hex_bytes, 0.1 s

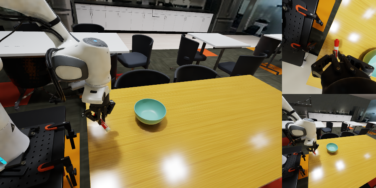R -129 480 436, -2 100 1, 75 1 67, 18. Camera 562, 6 59 81, 100 -10 0

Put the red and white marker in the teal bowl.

7FF7FF809800800800FFF
